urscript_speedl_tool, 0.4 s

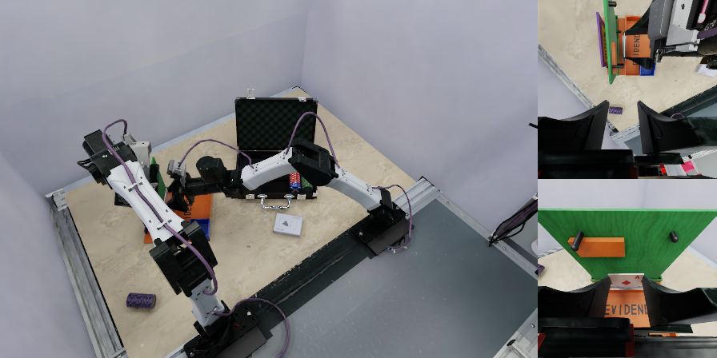R -318 874 611, -98 18 -4, -4 -1 100, 62. L -321 726 494, -2 89 46, 100 -1 6, 54. Camera 980, 1 78 62, 100 -1 0

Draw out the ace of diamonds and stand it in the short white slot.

speedl(in_tool([-0.020, 0.000, 0.003, 0.00, -0.02, 0.01]), a=5) # right
rq_move(122) # right
speedl(in_tool([0.001, 0.000, 0.000, 0.00, 0.01, 0.00]), a=5) # left
rq_move(93) # left
